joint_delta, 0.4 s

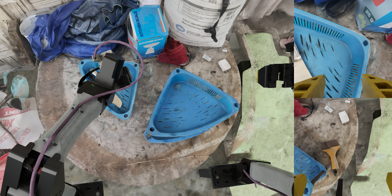R joints -13 77 96 -82 -5 -10, 277 -362 302, 46 -2 -89, -4 -100 0, 94. L joints -28 98 68 -21 -5 -39, 401 111 126, 59 -21 -78, 11 -93 34, 43. Camera 65 92 832, 32 -10 -94, -12 -99 7

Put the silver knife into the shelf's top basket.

L514599621328369401505
